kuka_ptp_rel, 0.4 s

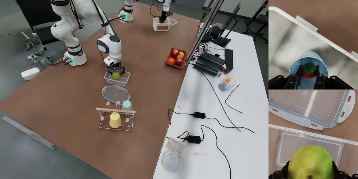R joints 2 7 -6 -148 -1 155 64, 446 -571 61, 0 -2 -100, -92 -40 1, 78. L joints 4 11 -2 -137 0 148 28, 500 565 74, -2 -1 -100, -43 -90 2, 29. Camera 844 -1189 863, -20 56 -81, 90 43 8

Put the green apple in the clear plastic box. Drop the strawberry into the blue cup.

R: PTP_REL {A1 -0.23, A2 1.59, A3 0.28, A4 0.24, A5 0.32, A6 1.35, A7 -0.23}
R: GRIP(39.2)
L: PTP_REL {A1 -0.06, A2 1.37, A3 0.10, A4 0.08, A5 0.11, A6 1.30, A7 -0.07}
L: GRIP(0.4)
